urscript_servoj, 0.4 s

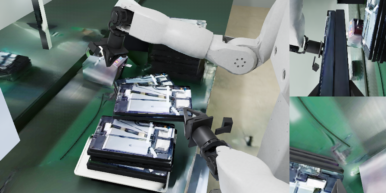R joints -22 0 -3 82 85 -38 86, 679 -228 200, 29 5 -95, 73 -65 19, 0. L joints 24 56 -86 -110 -52 9 -31, 353 14 208, 52 -85 0, -1 0 -100, 27. Camera 360 687 788, 15 -77 -62, -98 -19 1
servoj([-0.3815, -0.0016, -0.0477, 1.4296, 1.4881, -0.6599, 1.4963]) # right
rq_move(255) # right
servoj([0.4235, 0.9715, -1.4931, -1.9166, -0.9015, 0.1609, -0.5378]) # left
rq_move(177) # left

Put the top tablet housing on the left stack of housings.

servoj([0.4346, 1.0929, -1.4864, -1.9056, -0.8897, 0.0488, -0.6169]) # left
rq_move(255) # left
